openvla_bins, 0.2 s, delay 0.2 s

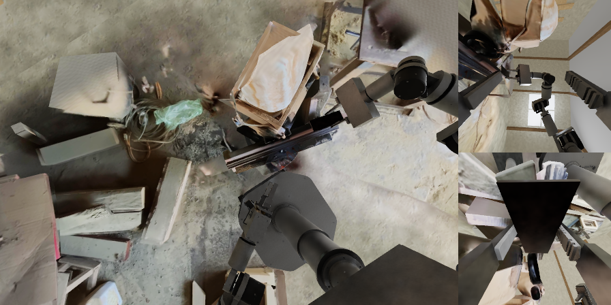R 376 -123 906, -39 36 85, 32 91 -24, 45. L 125 101 720, 42 -90 7, -2 -9 -100, 78. Camera 2029, 0 -4 -100

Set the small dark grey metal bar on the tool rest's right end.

128 126 132 128 128 128 0 128 128 128 128 128 128 255
